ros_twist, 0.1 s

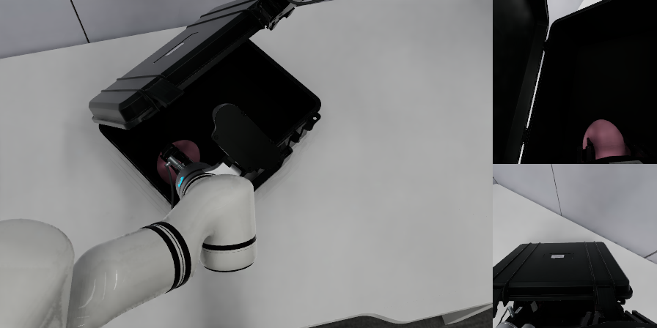R 531 -84 299, 27 17 -95, 55 -83 0, 22. L 467 65 64, 61 12 -78, -58 -60 -55, 42. Camera 106 38 824, 41 -8 -91, -19 -98 0

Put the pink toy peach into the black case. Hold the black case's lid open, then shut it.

right_twist: {linear: {x: 0.000, y: 0.000, z: 0.000}, angular: {x: 0.00, y: 0.00, z: 0.00}}
right_gripper: {position: 0.011}
left_twist: {linear: {x: 0.001, y: -0.003, z: -0.010}, angular: {x: 0.00, y: 0.00, z: 0.00}}
left_gripper: {position: 0.030}
